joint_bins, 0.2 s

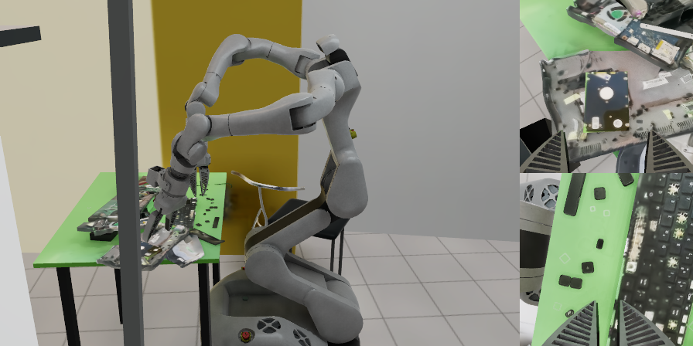R joints 39 -11 -128 -94 62 -45 38, 328 -21 62, 0 0 -100, 98 21 0, 21. L joints -16 82 96 -98 -60 50 -29, 422 395 99, 36 -23 -91, -57 -82 -2, 86. Base. Camera 145 1843 822, -3 -94 -34, -100 3 0

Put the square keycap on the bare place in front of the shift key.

127 133 137 114 123 124 125 43 128 128 128 128 128 128 128 186 128 128 128
